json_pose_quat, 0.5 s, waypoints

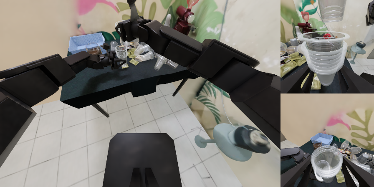R 695 106 271, 68 71 -18, 72 -69 0, 68. L 692 130 99, 31 -95 -7, -95 -31 0, 53. Base. Camera 219 26 454, 51 -1 -86, 0 -100 1
{"right": {"position": [0.695, 0.106, 0.271], "rotation": [0.250, -0.707, -0.302, -0.588], "gripper": 0.068}, "left": {"position": [0.692, 0.130, 0.099], "rotation": [0.402, 0.591, -0.429, 0.553], "gripper": 0.053}, "base": [0.000, 0.000, 0.000]}

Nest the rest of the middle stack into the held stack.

{"right": {"position": [0.692, 0.125, 0.267], "rotation": [0.276, -0.682, -0.309, -0.602], "gripper": 0.062}, "left": {"rotation": [0.402, 0.591, -0.428, 0.553], "gripper": 0.046}}
